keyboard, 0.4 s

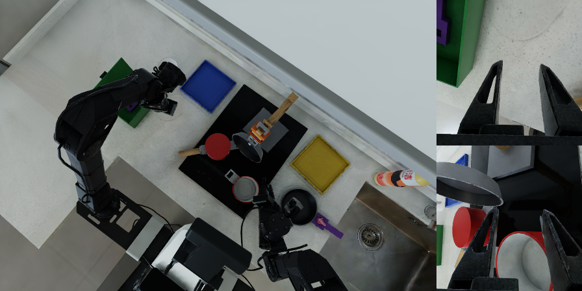R 161 791 0, 10 50 86, 54 70 -47, 39. L -194 780 263, -13 98 14, 93 17 -32, 31. Camera 900, 0 99 17, 100 0 0

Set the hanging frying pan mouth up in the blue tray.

R> d12 s16 k1 e5 j6 z2 L> d37 r5 s26 i3 q3 l6 x1
